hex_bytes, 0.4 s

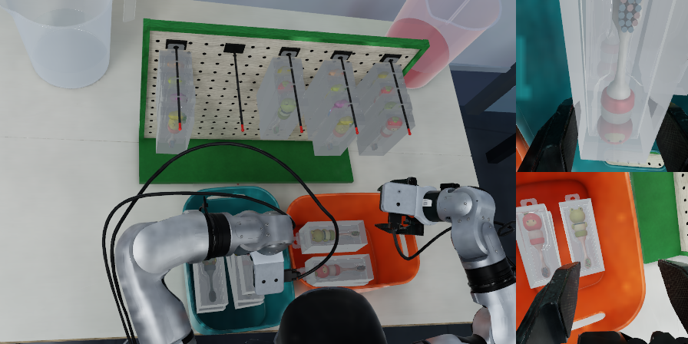R 406 771 307, -38 89 26, 6 -26 96, 60. L 187 848 242, 2 99 13, -99 4 -16, 49. Camera 978, 21 89 41, 97 -23 0

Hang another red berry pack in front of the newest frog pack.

80080080080080080046B6C7768485A2F454963EAB
